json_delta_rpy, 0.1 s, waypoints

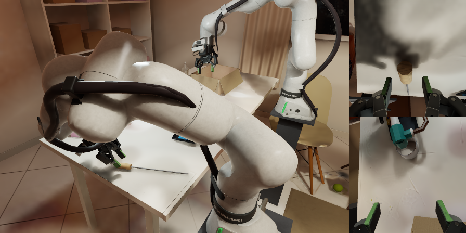R 496 -323 206, -27 46 -85, 96 1 -29, 86. L 490 458 40, -53 -25 -81, 43 -90 -1, 49. Camera -104 936 642, 49 -73 -48, -83 -55 -1

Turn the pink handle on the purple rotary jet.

{"right": {"position": {"x": 0.1, "y": -0.1, "z": -0.5}, "rotation": {"roll": -0.2, "pitch": 0.0, "yaw": 0.4}}, "left": {"position": {"x": -12.1, "y": -2.6, "z": -9.3}, "rotation": {"roll": 0.4, "pitch": -1.3, "yaw": 0.6}}}
